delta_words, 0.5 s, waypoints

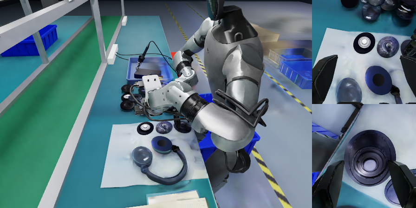R 119 536 607, 14 99 -10, -79 5 -61, 54. L -14 387 509, -16 70 70, 97 -1 23, 81. Camera 555, 1 58 81, 100 -1 0

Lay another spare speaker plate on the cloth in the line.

R left 20 up 50 tipnear 2 ccw 1 tipleft 1 open 28 L right 0 tipaway 0 open 1
